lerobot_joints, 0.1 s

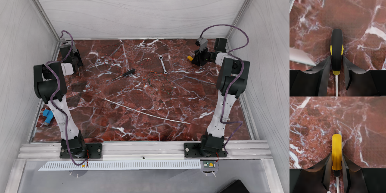R joints -13 131 92 -11 -42 -38, 547 -323 21, 60 55 -57, 67 -74 -2, 20. L joints 10 123 73 17 -2 -2, 542 410 23, 81 19 -55, 23 -97 0, 25. Camera -173 -10 904, 47 0 -88, -1 -100 0
{"right_j1.pos": -12.6, "right_j2.pos": 131.3, "right_j3.pos": 91.9, "right_j4.pos": -11.4, "right_j5.pos": -42.1, "right_j6.pos": -37.6, "right_grip.pos": 23, "left_j1.pos": 9.7, "left_j2.pos": 123.5, "left_j3.pos": 73.2, "left_j4.pos": 17.0, "left_j5.pos": -2.3, "left_j6.pos": -1.7, "left_grip.pos": 29}

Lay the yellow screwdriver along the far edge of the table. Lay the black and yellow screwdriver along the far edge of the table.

{"right_j1.pos": -12.7, "right_j2.pos": 129.8, "right_j3.pos": 93.7, "right_j4.pos": -14.5, "right_j5.pos": -42.1, "right_j6.pos": -37.5, "right_grip.pos": 0, "left_j1.pos": 9.6, "left_j2.pos": 121.6, "left_j3.pos": 74.5, "left_j4.pos": 13.9, "left_j5.pos": -2.3, "left_j6.pos": -1.7, "left_grip.pos": 0}
